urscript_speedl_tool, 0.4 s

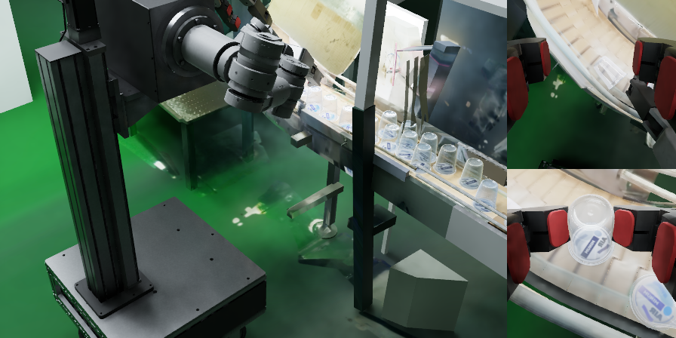R 178 1073 1981, 36 71 60, 86 -1 -51, 30. L -8 903 2064, 42 81 40, 85 -19 -50, 106. Base. Head 0 41. Camera 1121, 0 59 80, 100 0 0

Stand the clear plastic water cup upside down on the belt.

speedl(in_tool([-0.002, 0.001, 0.009, 0.00, 0.01, 0.00]), a=5) # right
rq_move(208) # right
speedl(in_tool([0.000, 0.000, 0.000, 0.00, 0.00, 0.00]), a=5) # left
rq_move(0) # left
set_base([0.000, 0.000, 0.000])
set_head([0.00, 0.00])
